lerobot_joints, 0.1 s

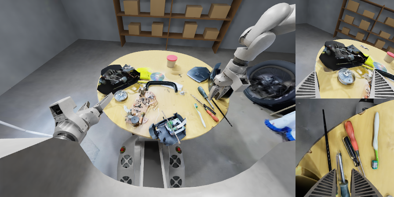R joints 50 -60 -142 -89 -45 63 25, 310 -376 68, 0 1 -100, -10 100 1, 32. L joints 142 -17 -9 -168 -18 32 -10, 214 252 175, 93 -1 -38, 12 -94 33, 119. Base. Head 0 50. Camera -115 23 572, 64 0 -77, 0 -100 0
{"right_j1.pos": 49.8, "right_j2.pos": -60.2, "right_j3.pos": -142.0, "right_j4.pos": -88.7, "right_j5.pos": -44.9, "right_j6.pos": 62.6, "right_j7.pos": 25.2, "right_grip.pos": 27, "left_j1.pos": 141.8, "left_j2.pos": -16.8, "left_j3.pos": -8.8, "left_j4.pos": -168.0, "left_j5.pos": -18.1, "left_j6.pos": 31.8, "left_j7.pos": -10.2, "left_grip.pos": 99, "forward.pos": 0.0, "left.pos": 0.0, "turn_left.pos": 0.0, "pan.pos": 0.0, "tilt.pos": 50.1}

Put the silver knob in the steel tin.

{"right_j1.pos": 47.9, "right_j2.pos": -51.1, "right_j3.pos": -143.3, "right_j4.pos": -84.8, "right_j5.pos": -26.6, "right_j6.pos": 55.4, "right_j7.pos": 35.1, "right_grip.pos": 29, "left_j1.pos": 141.8, "left_j2.pos": -16.8, "left_j3.pos": -8.8, "left_j4.pos": -168.0, "left_j5.pos": -18.1, "left_j6.pos": 31.8, "left_j7.pos": -10.2, "left_grip.pos": 99, "forward.pos": 0.0, "left.pos": 0.0, "turn_left.pos": 0.0, "pan.pos": 0.0, "tilt.pos": 50.1}
